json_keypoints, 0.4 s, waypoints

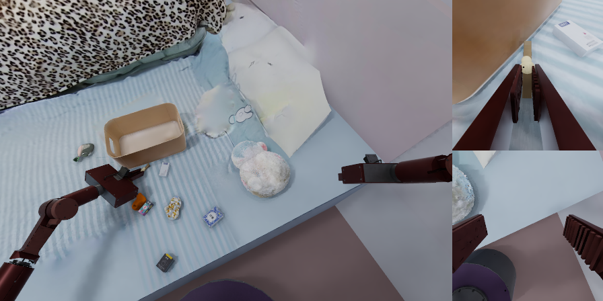R 544 -379 200, 34 0 -94, 0 -100 1, 76. L 638 340 16, 64 -47 -61, -59 -81 0, 9. Base. Head 0 60. Camera 295 -1 784, 50 0 -87, 0 -100 0
{"right": {"points": [503.1, -378.4, 312.6, 543.8, -330.7, 199.5, 543.8, -427.2, 200.0]}, "left": {"points": [561.4, 395.7, 89.1, 630.0, 328.3, 16.0, 646.8, 351.3, 16.1]}, "base": [0.0, 0.0, 0.000], "head": [0.000, 1.051]}

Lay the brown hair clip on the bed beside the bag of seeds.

{"right": {"points": [503.7, -377.7, 313.0, 544.3, -330.1, 199.9, 544.2, -426.5, 200.4]}, "left": {"points": [548.9, 400.4, 100.8, 618.9, 334.7, 27.9, 632.4, 353.0, 27.9]}, "base": [0.0, 0.0, -0.001], "head": [0.000, 1.048]}
